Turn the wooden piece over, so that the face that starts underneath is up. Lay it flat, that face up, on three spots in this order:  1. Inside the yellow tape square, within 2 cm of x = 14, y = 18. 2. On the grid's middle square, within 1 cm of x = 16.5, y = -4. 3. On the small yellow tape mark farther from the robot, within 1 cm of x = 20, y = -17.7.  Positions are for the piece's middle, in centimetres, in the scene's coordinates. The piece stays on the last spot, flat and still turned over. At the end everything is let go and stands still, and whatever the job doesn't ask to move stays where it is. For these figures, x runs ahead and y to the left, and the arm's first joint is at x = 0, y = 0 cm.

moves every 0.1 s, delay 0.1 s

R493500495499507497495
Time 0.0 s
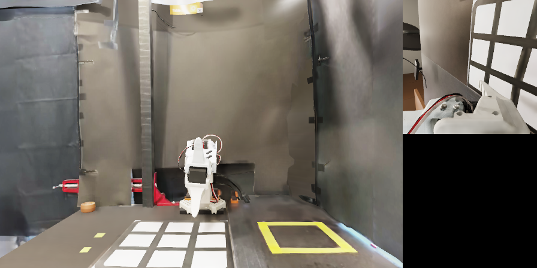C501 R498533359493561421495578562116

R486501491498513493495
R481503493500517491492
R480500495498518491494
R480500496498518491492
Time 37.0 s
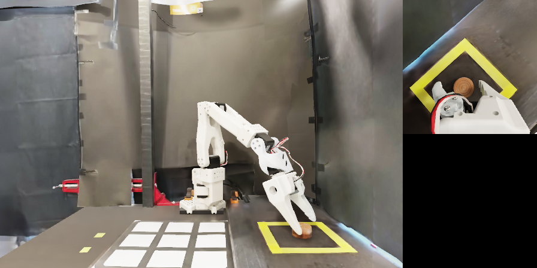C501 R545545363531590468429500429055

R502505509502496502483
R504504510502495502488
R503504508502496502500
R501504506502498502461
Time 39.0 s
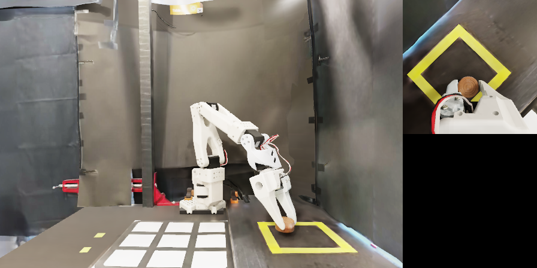C501 R536542366525592469423499436031

R477492493498513499490
R477493494498514499490
R470494495498518499490
R466494495497521499490
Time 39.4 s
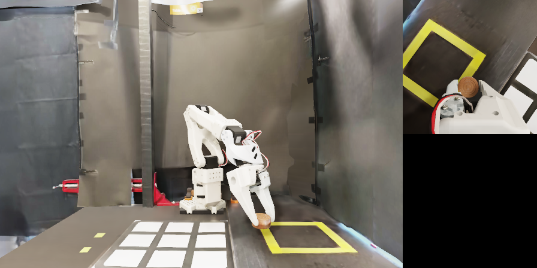C501 R526541365519592465414499449031

R467494496497521499490
R469495496498521499490
R470496496498521499490
R471497497498521499490
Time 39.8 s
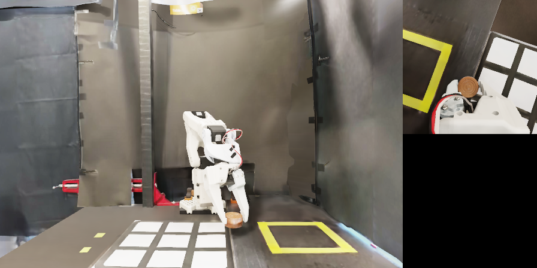C501 R514540365509592461404499474031

R471497498498521499490
R472498498498521500490
R472499497498521500490
R472501497498521500490
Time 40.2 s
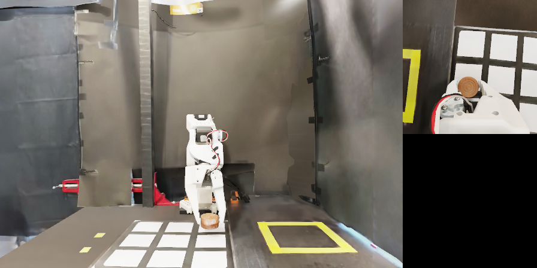C501 R503541365499592460400498500031

R474502496498519500490
R481502497498514500490
R485502497498511500490
R486503496498510500490
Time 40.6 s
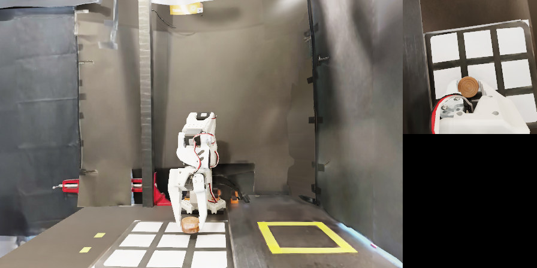C501 R495542365491591461402498520031

R487503497498509500490
R488502497498507500490
R490501497498506500490
R492503497498505500490
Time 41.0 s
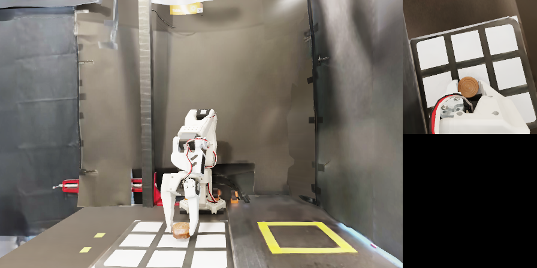C501 R491544364487591462404498528031

R493503496498504500490
R494504498499504500490
R495503499499504500490
R496502501500503500490
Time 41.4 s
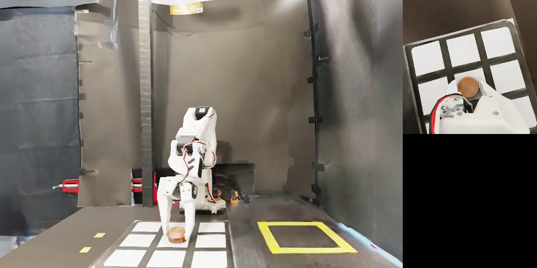C501 R489545362485590458405499530031

R497502502
R497502502501503500490
R497501502501503500490
R497502503501503499490
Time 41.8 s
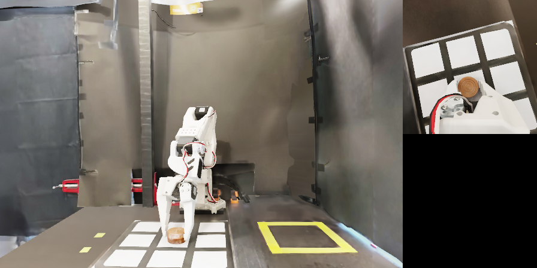C501 R489545362485589458405499531031

R498501502
R499501502
hold
hold
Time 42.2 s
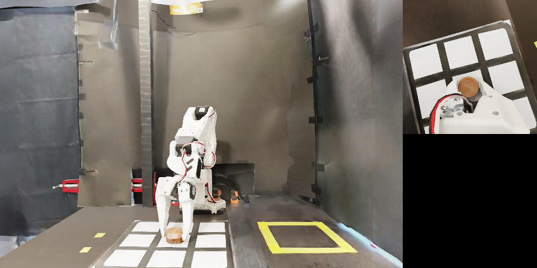C501 R488545362484589458405499533031

hold
R499500501501500500514
R498500501500501500514
R496500502500503500524
R494495497497503501516
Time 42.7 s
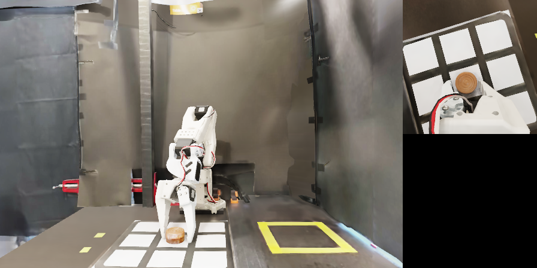C501 R488547364485592463406499535043

R495487496497502501509
R498480495497500501500
R497473493495500502500
R495467490493501503500
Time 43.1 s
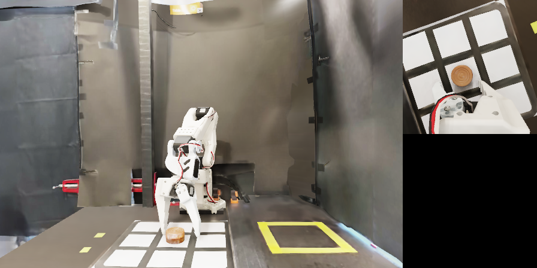C501 R488545367486594469408499538055

R496476491494500503500
R498486492494499503500
R499491493495499502500
R499491493495499502500
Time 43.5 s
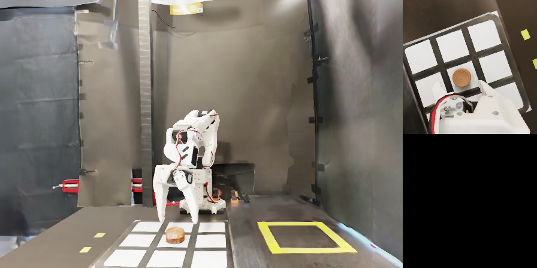C501 R487541366485593468408499539055

R498491493495499502500
R498491494495499502500
R499494496496499502500
R500497497
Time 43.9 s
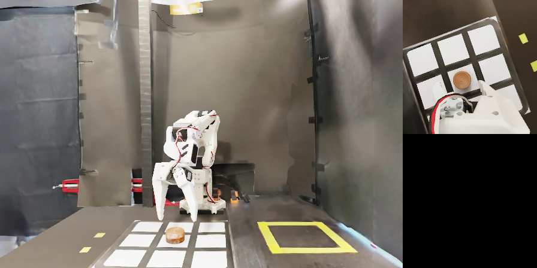C501 R487539365484592465408499539055

R500498498
R500498498
hold
hold
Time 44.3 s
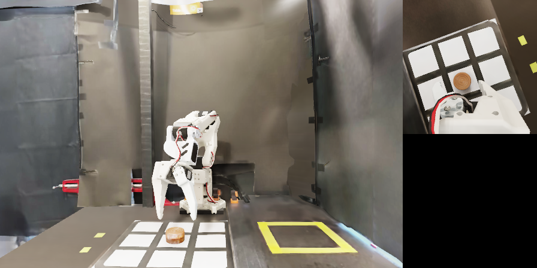C501 R486539365483592464408499539055

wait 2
R501507500
R501514499501499500500
R501518500
R502519504503500499500
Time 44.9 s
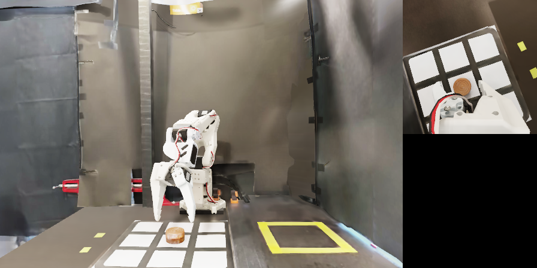C501 R486540363482590460408499539055

R502515504
R502512503
R502511503
R502510503
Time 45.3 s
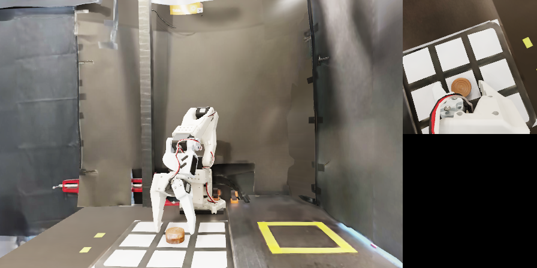C501 R486544363482590460408499539055

R505507502502498499483
R508504501502496499483
R509503500502494499488
R507504501502496499500
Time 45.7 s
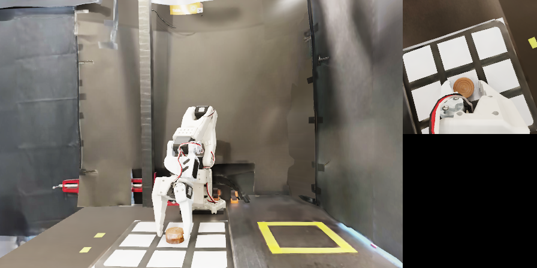C501 R487545362483590460407499536040

R504504502502498499461
R502503502502499500461
R502503503502500499470
R502502502501499500470
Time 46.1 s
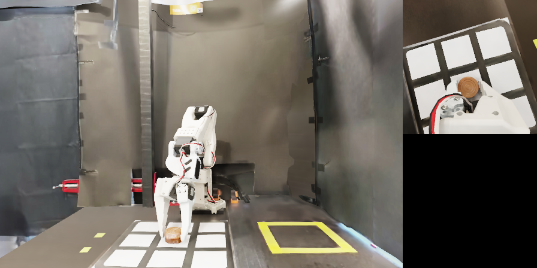C501 R488546362484590460406499534031

R501502502501499500470
R501502502
R501502502
R501502502
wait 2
R498494501501502500490
R496487501501503500490
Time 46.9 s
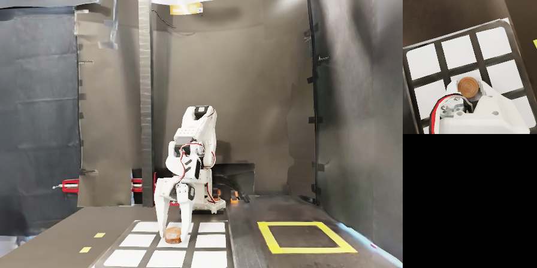C501 R488546362485590460406499534031

R485483498500509500490
R474482494498514501490
R465485490497517501490
R462492491499517501490
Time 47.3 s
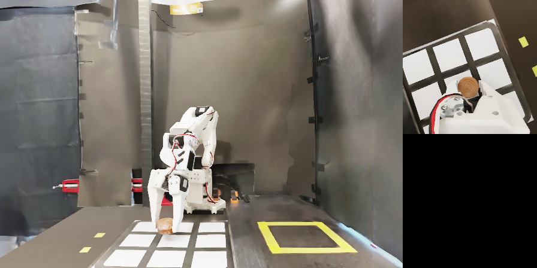C501 R483542363482592465410499544031

R471495493499513501490
R471498494499512501490
R464498492498513501490
R465498492498512502490
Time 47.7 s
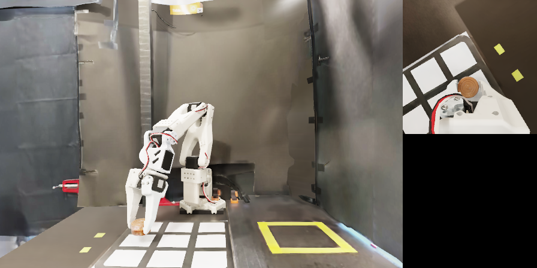C501 R472541361477593470419499559031

R469500493498510502490
R471501494498509502490
R473501496498508502490
R482498497498505502490
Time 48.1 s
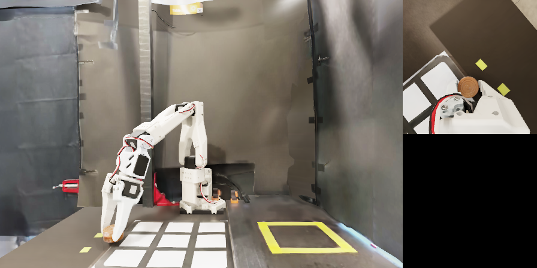C501 R462543359474593473427499568031

R485499498498504502490
R484500497498504502490
R484501498498504502490
R486500498497503503490
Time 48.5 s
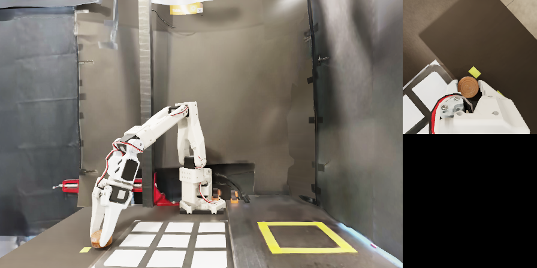C501 R458545358473593474429499571031

R487499499498503502490
R489500499498503502490
R490502499498502502490
R491504499
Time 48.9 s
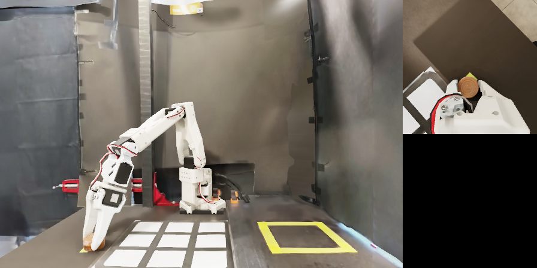C501 R455546357471592473431499572031

R493503501
R496502502
R496500502
R496500502
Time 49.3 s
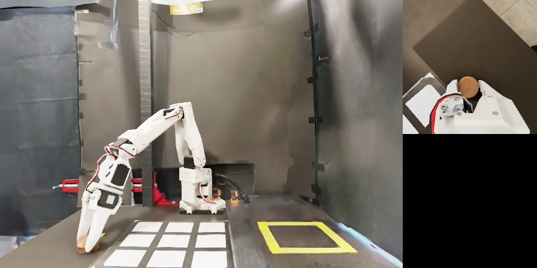C501 R453546356469591471431500573031

R496500502
R496500502
R496500501
R497500501
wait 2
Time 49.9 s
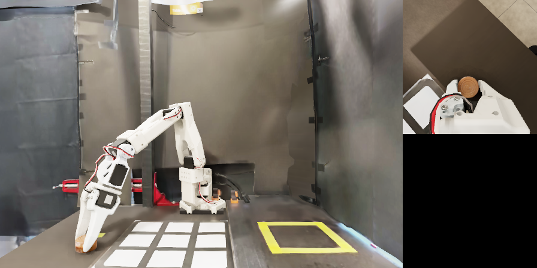C501 R452546356468590471432499573031

hold
R499500501500501500514
R499500501500501500514
R498499503500502500524
R495496503499502501516
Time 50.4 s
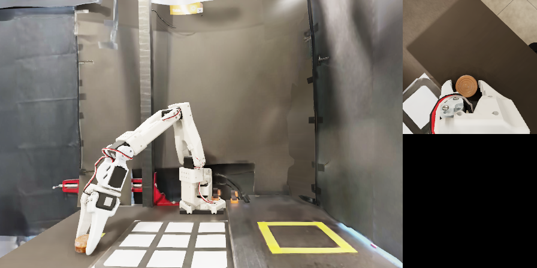C501 R452547357469591473433499574043

R497489502499502501509
R501482501
R505474501499499501500
R507470502
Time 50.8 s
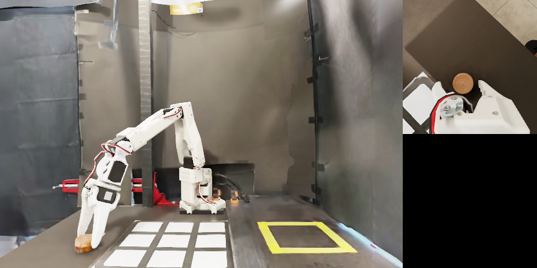C501 R452544359470592475434499575055

R510469502499498501500
R512470502
R507480500
R502490498498499502500
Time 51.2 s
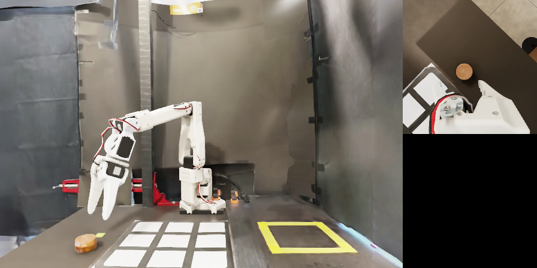C501 R455534362471592476434499575055

R502495497
R502495497
R502495497
R502495497
R501497498
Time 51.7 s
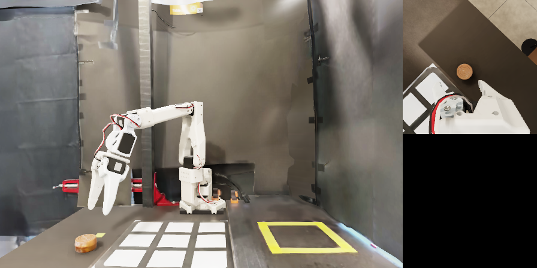C501 R456533362470592475434499575055

R501498499
hold
hold
hold
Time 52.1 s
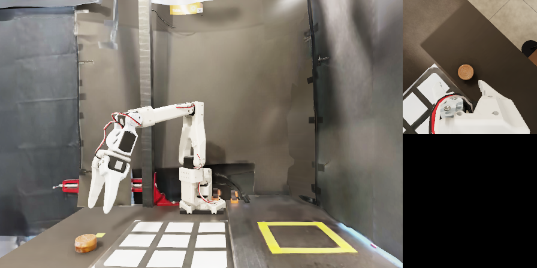C501 R456533362470592474433499575055

hold
hold
hold
hold
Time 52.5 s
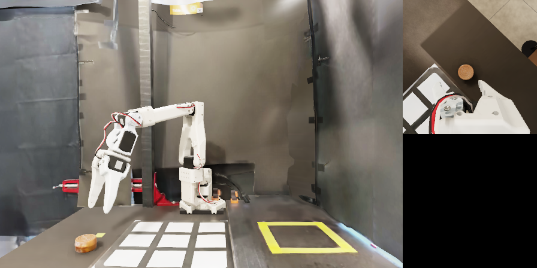C501 R456532361470592474433499575055

hold
hold
hold
hold
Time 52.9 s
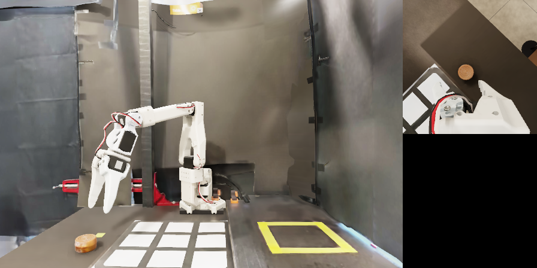C501 R456532361470592474433499575055

hold
hold
hold
hold
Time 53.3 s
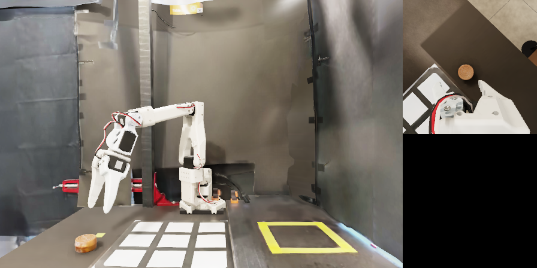C501 R456532361470592474433499575055

done
